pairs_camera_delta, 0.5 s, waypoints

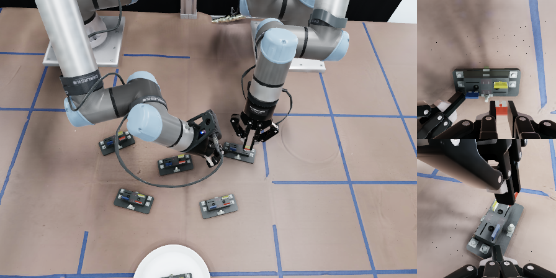R 44 37 881, 62 25 74, 23 85 -48, 0. L 113 16 850, -13 73 67, 97 24 -8, 16. Camera 798, 6 -50 -86

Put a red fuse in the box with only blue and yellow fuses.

R: position x=+0 y=+0 z=+0 grip=+1 | L: position x=-1 y=+5 z=+10 rotation rx=+0.6 ry=+0.0 rz=+0.0 grip=-16
